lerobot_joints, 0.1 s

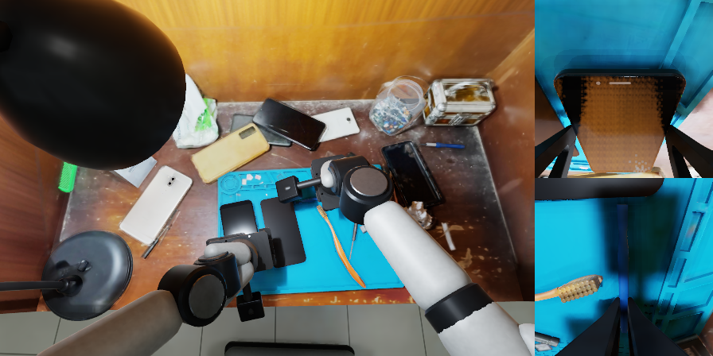R joints -47 -7 -41 -36 -48 14 -73, 575 -50 17, 0 -3 -100, 98 20 0, 6. L joints -64 37 -89 -87 -53 -10 -47, 465 127 29, 33 6 -94, -21 98 -1, 69. Camera 373 69 635, 37 2 -93, 2 -100 -1
{"right_j1.pos": -47.5, "right_j2.pos": -6.9, "right_j3.pos": -41.2, "right_j4.pos": -36.4, "right_j5.pos": -48.3, "right_j6.pos": 14.5, "right_j7.pos": -72.5, "right_grip.pos": 6, "left_j1.pos": -63.5, "left_j2.pos": 36.8, "left_j3.pos": -88.7, "left_j4.pos": -87.1, "left_j5.pos": -53.3, "left_j6.pos": -9.9, "left_j7.pos": -46.6, "left_grip.pos": 77}

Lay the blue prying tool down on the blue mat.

{"right_j1.pos": -47.5, "right_j2.pos": -7.1, "right_j3.pos": -39.1, "right_j4.pos": -35.5, "right_j5.pos": -50.6, "right_j6.pos": 12.9, "right_j7.pos": -72.8, "right_grip.pos": 1, "left_j1.pos": -62.6, "left_j2.pos": 36.4, "left_j3.pos": -88.7, "left_j4.pos": -86.2, "left_j5.pos": -53.9, "left_j6.pos": -10.1, "left_j7.pos": -46.0, "left_grip.pos": 55}
